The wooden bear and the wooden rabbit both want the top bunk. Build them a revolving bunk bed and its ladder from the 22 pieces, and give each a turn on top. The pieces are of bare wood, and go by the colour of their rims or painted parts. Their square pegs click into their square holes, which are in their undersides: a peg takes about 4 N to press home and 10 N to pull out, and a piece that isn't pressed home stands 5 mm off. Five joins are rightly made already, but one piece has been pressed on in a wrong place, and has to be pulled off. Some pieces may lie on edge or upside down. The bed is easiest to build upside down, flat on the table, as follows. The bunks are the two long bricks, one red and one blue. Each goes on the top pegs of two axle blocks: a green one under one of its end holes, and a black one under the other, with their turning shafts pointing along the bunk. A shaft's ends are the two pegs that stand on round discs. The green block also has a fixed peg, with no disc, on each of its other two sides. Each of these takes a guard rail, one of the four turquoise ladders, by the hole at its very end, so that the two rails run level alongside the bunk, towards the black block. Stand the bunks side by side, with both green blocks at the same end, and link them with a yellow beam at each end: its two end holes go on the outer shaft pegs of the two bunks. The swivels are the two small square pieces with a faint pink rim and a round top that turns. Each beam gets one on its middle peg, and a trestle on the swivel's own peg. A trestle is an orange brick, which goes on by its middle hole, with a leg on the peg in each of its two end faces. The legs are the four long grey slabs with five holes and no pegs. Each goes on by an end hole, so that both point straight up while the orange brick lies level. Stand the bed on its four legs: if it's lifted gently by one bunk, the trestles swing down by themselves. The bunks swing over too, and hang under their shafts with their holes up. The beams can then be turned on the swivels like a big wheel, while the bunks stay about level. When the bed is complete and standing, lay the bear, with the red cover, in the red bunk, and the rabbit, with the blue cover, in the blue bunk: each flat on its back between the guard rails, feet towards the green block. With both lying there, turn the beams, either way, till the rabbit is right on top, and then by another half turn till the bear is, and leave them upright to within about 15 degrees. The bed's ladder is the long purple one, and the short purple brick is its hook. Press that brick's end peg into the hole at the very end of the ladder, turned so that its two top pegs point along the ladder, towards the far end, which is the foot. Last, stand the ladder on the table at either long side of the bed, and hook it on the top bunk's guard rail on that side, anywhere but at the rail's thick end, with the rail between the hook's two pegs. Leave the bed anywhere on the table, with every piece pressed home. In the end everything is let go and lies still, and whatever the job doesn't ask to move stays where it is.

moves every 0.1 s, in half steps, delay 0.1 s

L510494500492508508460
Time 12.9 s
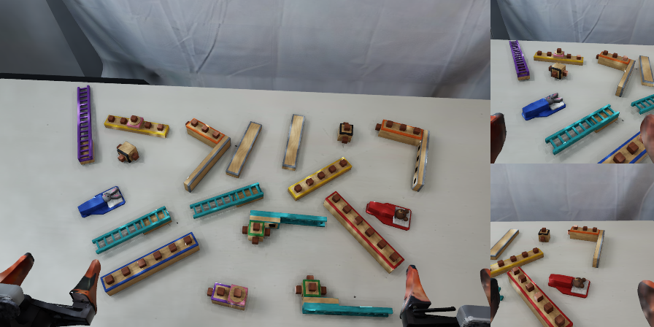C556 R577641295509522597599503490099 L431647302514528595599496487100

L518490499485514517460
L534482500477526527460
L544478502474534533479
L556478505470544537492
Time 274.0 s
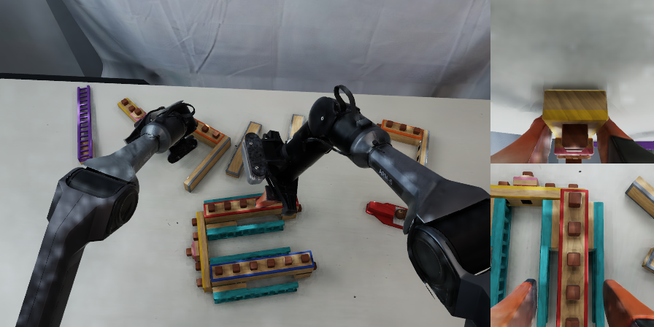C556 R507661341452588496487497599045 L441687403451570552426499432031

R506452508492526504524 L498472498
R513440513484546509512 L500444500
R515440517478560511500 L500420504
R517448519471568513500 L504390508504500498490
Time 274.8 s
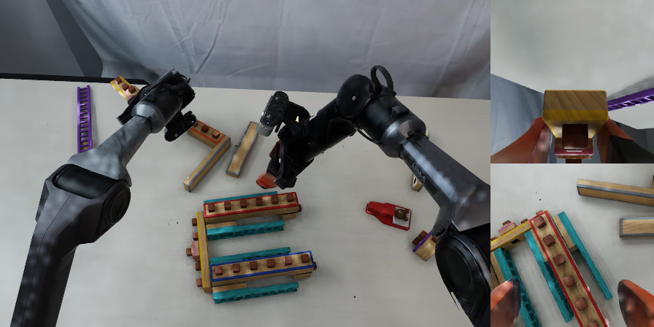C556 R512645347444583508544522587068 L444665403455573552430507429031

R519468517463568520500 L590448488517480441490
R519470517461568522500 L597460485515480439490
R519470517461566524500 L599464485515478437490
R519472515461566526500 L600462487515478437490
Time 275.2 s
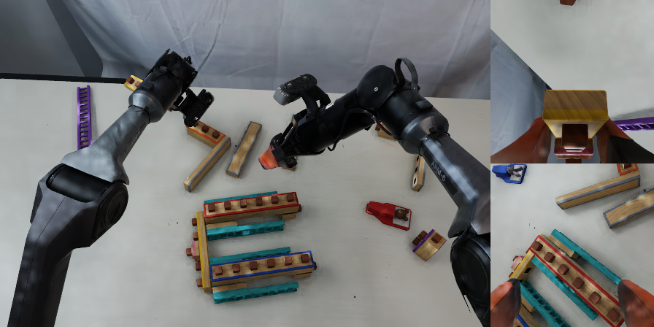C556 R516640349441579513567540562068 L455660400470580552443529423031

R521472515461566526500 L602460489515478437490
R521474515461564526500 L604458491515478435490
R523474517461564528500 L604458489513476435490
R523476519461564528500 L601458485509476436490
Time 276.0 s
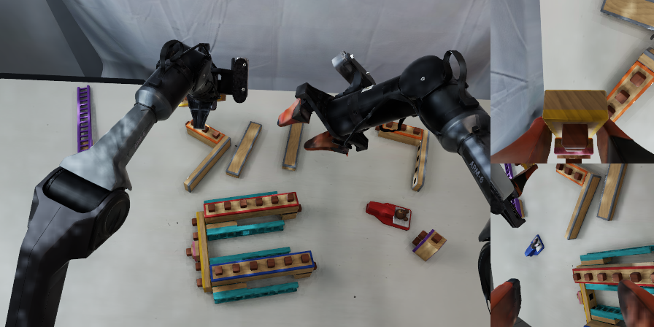C556 R525631354434571525569571483068 L484653394508584553497554416031

R527478521462562534500 L599446477497474434490
R527478521460560536500 L597446473493476434490
R529480521460560536500 L597446471491476434490
R529480521460560538500 L593442472489476434490
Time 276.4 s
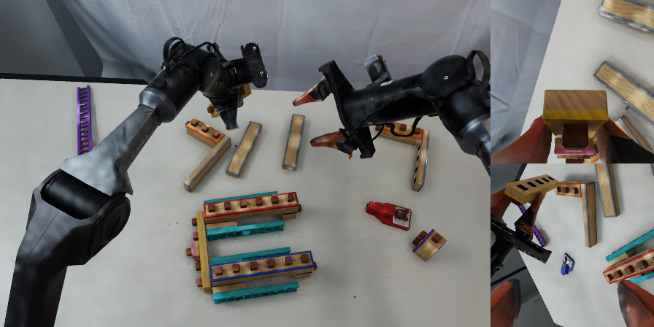C556 R530626357432565533540572443068 L500647389530580552530544415031

R531482521460560538500 L593442470487478435490
R531484521460558540500 L589442468485478435490
R533486520460556542500 L587440468483478437490
R533490518460556544500 L583440466479478437490
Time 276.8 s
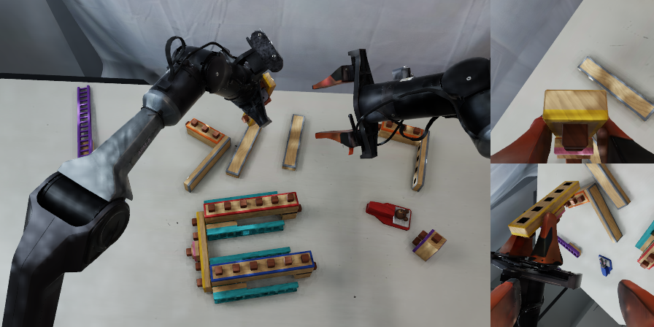C556 R535623359431560541504560420068 L513641384548573549552522417031

R533492518460556544500 L581440466477478437490
R533500518460554546500 L577442466475480437490
R535506518462552546500 L573442467475480437490
R533524518466546542500 L567448469475480441490
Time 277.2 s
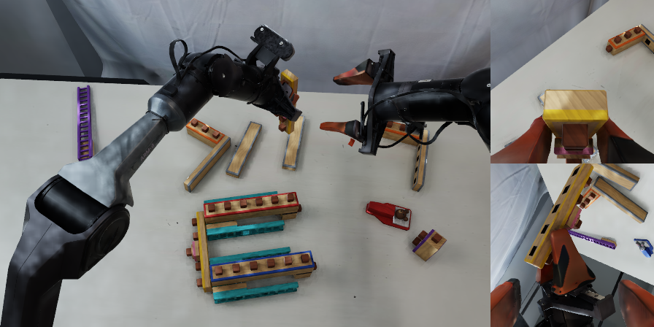C556 R540622360431554548472541413068 L524636378561565546563496422031

R531540517468542538500 L561452471473480443490
R523556511479530525500 L549464478476480449490
R514568507487520515500 L539474482478480455490
R508568508494512504500 L526492491482482463490
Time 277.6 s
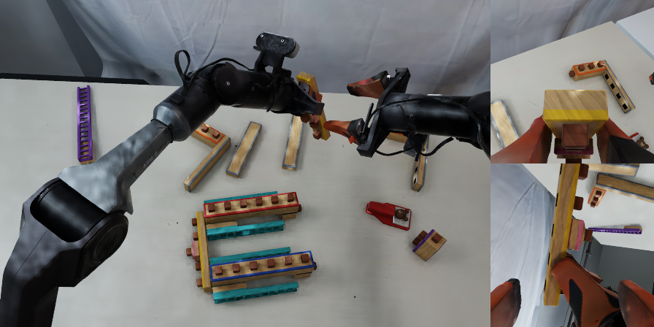C556 R543627361431549554449520416068 L533632373573554543565466432031

R504564508498508500500 L516506495487482471490
R497552512 L506516502493484480490
R489542515 L498518504499486488490
R491530512 L498504506504490494490
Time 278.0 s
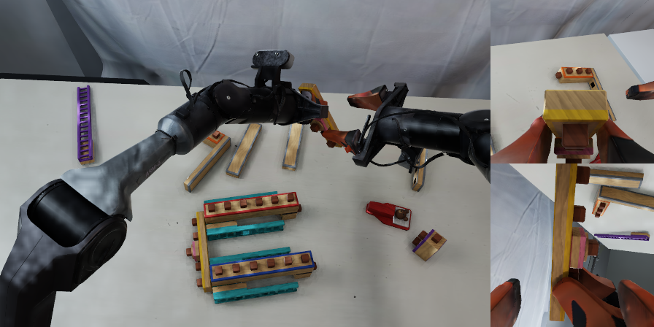C556 R545634362434549557445520419068 L535637371576548544565451442031

R492524506 L500488506506494496490
R498522504 L502478506506496496490
R498520504 L502478504506498496490
R498520504 L502478504506496496490
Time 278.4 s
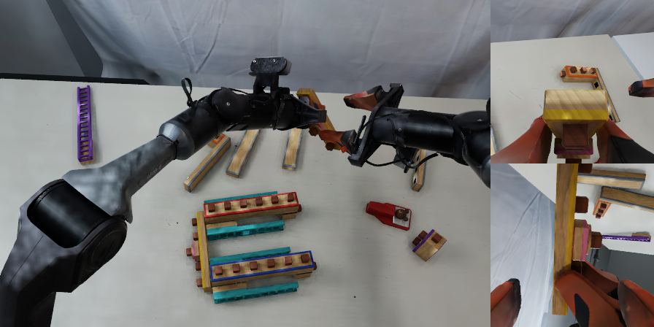C556 R544635363434549557445520419068 L535639371575548545566451443031

R500518502 L502480504506496496490
R500512500 L500484502
R500506500 L500490500
hold
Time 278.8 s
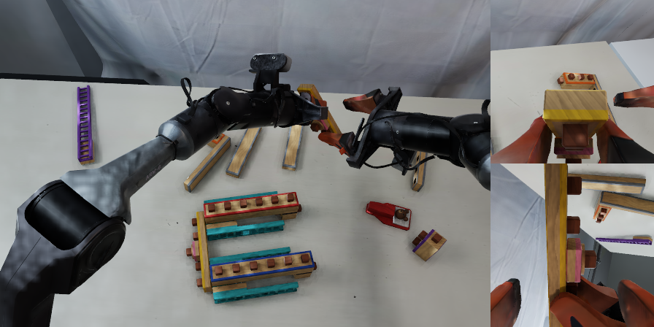C556 R544638364434550557445519419068 L535636372575545548566451443031

hold
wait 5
R490510510
R481520517498498500500
R477522521
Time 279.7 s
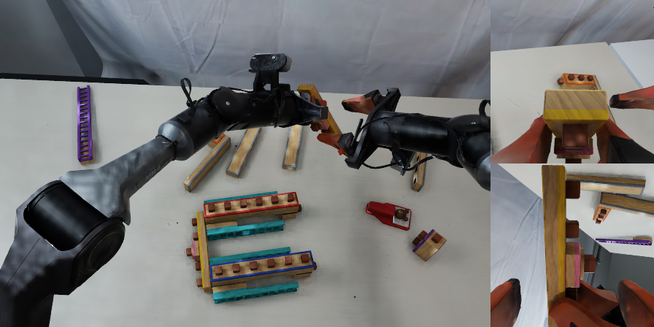C556 R542640364434551556445518419068 L535636372575545548566451443031

R485510521
R487502521
R489498519
R489498519
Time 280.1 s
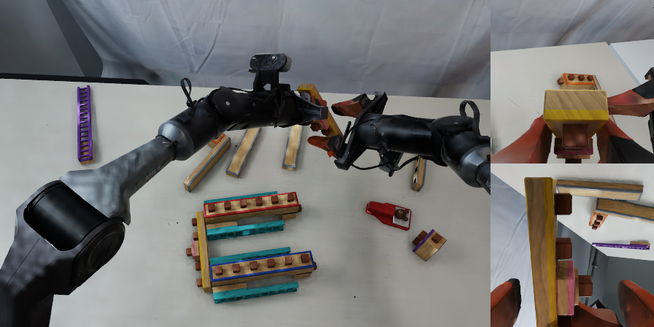C556 R540643366434551555445517418068 L535636372575545548566451443031

R489496519
R489496517
R491494514
R493494514
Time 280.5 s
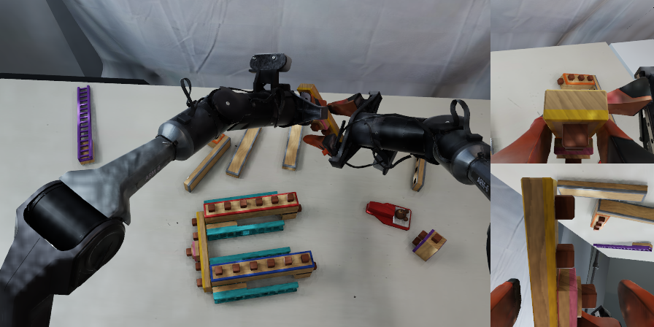C556 R538645368434551555445517418068 L535636372575545548566451443031

R497492512
R498490510
R500488508
R498486506
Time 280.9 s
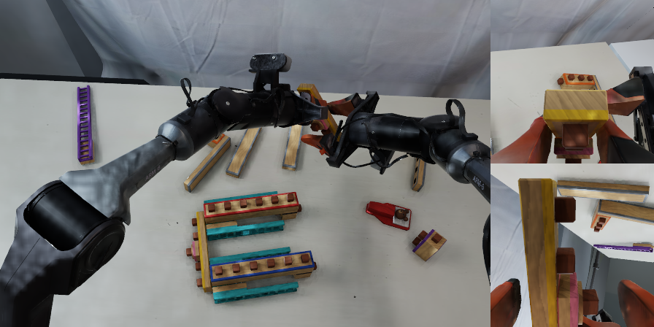C556 R537646369434551555445517418068 L535636372575545548566451443031

R498488506504500500460
R500488506504500500460
R500490504504500500460
R496492500502498500460
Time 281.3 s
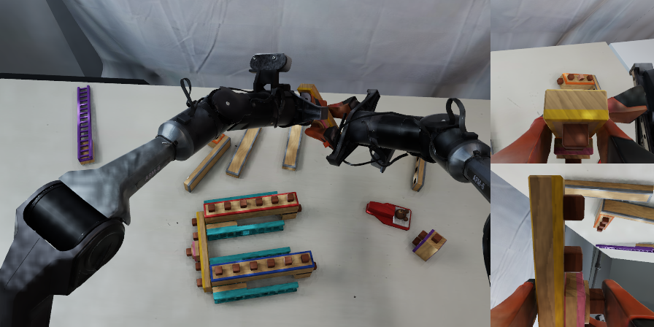C556 R538645369435551556445518419042 L535636372575545548566451443031

R496492500502498500460
R498492500502498500460
R498494498
R498496498 L500504500
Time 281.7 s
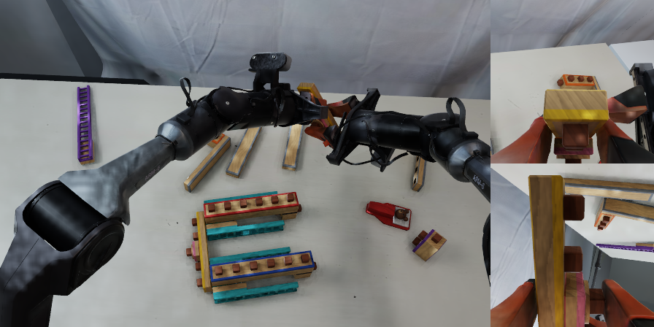C556 R538645370435551556445519419042 L535636372575545548566451443031

R498496498 L500504500
R498496498 L502504500
R498496498 L500504500
hold
L500504500
L502504500
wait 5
L500504500
hold
hold
R500502498
R502502498 L500502500
L500502500498500500515
R500500500 L500502500498500500515
L486492493498500500512
R504504504 L471478483
R508506506 L446460468
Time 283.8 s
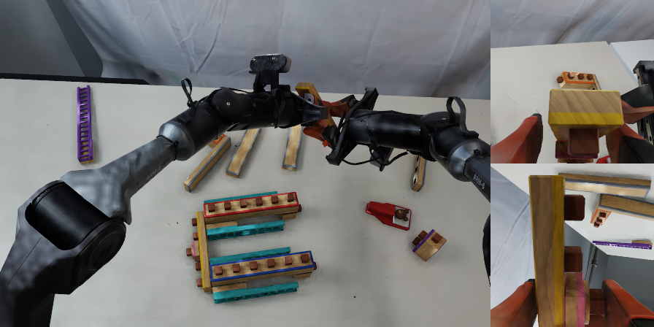C556 R536644369433550555447518417042 L535637371575546547566450444045

R508506506 L428442457
R498490494504492490490 L428466425486504505500
R485474485507482482490 L437496397466508510500
R474480465512466467490 L447540384449506520512
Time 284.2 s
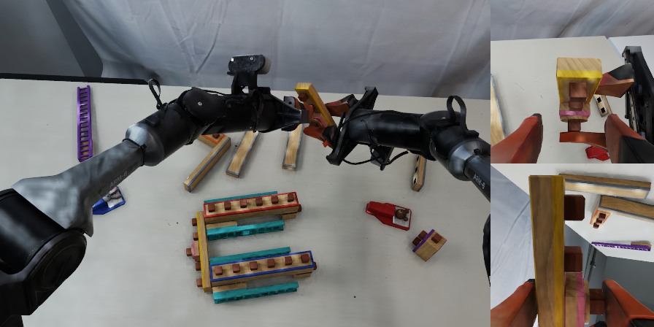C556 R537643369433551554449521417042 L525632363575549544566448446045

R466494448514452459490 L448572382441504531512
R467516437516444451490 L437590397442492539506
R475530435518440449490 L428596407444484545500
R483536437520440449490 L416596418450478548500
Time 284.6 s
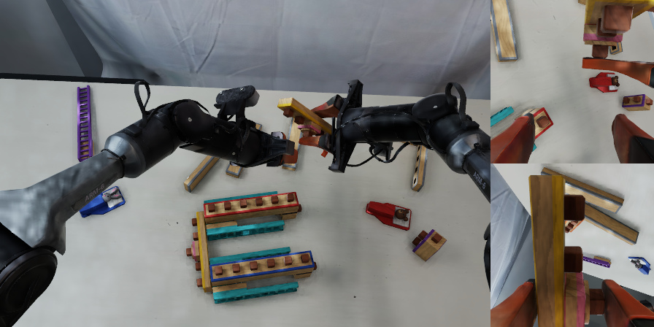C556 R532642362433562541478537410042 L516644345565572524575445464056

R491538438520438449490 L406596424456474550500
R497540442520438449490 L397592431462470552500
R503540442518436451490 L393590435468470552500
R509540446518434453490 L393580439476470551500
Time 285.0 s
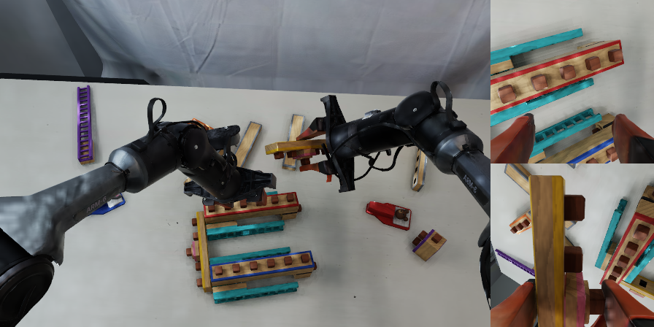C556 R529649351442578524527546416042 L499663331534594508594466492056

R514538447516434453490 L395572445480472549500
R520536449516434453490 L410554454488476541500
R524536453516434453490 L422542464492480534500
R532536456514432455490 L441530473495486526500
